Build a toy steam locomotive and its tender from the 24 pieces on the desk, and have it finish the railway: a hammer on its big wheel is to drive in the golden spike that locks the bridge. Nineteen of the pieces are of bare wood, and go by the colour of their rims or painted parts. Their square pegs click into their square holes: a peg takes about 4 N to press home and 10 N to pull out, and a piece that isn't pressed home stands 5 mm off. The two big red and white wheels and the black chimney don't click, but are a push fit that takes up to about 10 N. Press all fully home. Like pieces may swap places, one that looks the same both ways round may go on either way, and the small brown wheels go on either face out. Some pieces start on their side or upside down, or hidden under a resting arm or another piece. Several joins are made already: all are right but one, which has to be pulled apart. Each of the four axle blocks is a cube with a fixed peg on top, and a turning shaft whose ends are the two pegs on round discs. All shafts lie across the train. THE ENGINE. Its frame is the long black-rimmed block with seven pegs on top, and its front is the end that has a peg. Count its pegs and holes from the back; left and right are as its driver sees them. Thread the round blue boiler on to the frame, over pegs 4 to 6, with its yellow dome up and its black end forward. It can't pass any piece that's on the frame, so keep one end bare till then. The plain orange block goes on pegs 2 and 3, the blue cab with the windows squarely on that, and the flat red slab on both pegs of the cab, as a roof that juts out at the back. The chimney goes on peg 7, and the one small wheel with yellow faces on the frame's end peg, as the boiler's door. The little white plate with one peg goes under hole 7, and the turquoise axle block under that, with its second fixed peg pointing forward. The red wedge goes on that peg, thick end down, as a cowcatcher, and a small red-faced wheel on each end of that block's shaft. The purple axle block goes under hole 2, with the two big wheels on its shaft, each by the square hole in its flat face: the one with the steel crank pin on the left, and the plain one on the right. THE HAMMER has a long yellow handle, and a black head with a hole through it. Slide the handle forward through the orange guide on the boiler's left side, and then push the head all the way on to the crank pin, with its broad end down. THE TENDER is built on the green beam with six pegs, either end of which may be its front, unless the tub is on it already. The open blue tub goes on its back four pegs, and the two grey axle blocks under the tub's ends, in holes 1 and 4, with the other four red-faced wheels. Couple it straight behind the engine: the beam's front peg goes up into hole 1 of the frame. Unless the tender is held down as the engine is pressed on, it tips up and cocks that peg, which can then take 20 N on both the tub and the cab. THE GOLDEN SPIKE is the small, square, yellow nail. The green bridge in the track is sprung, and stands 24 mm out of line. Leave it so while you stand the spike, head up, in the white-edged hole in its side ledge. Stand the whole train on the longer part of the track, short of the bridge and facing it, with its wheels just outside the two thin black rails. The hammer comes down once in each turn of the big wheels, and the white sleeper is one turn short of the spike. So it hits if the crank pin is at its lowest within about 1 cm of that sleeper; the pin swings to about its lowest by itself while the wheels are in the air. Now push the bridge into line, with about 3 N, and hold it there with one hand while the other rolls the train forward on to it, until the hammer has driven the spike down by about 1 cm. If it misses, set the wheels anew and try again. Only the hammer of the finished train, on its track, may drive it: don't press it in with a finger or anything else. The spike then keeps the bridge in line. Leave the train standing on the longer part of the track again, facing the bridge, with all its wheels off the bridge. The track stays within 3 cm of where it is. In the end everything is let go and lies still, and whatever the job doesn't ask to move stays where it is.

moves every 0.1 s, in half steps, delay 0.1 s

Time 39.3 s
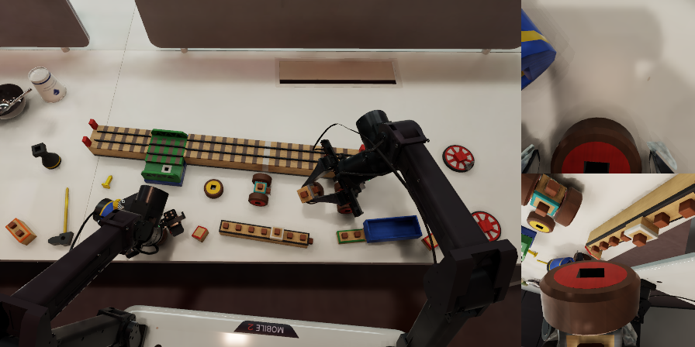C564 R525680324426566486539525411031 L434720311487596523588500547070

L500500502500500500460
L500500500500500500460
L500500500500500500460
L500500500500500500460
L500500500500500500460
